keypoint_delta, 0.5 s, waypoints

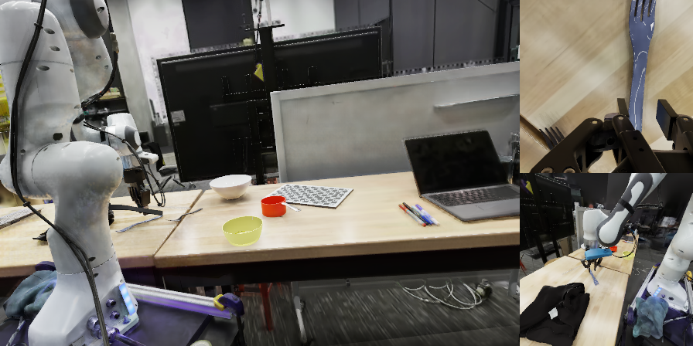R -466 351 1011, 1 100 1, -70 0 71, 34. Camera 395, -3 25 97, 99 12 0

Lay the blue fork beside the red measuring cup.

R503535507501500495494500501
